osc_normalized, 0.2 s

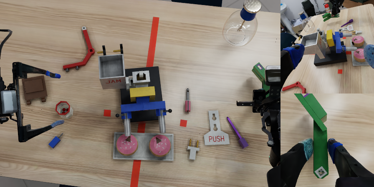R 387 -331 64, 64 -13 -76, 4 -98 20, 21. L 251 172 234, 25 -96 -14, -93 -20 -30, 91. Camera 60 -25 895, 32 4 -95, 12 -99 0

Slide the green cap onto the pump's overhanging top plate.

[0.004, 0.008, 0.005, 0.009, 0.003, 0.002, 0.85, 0.000, 0.000, 0.000, 0.000, 0.000, 0.000, -1.00]
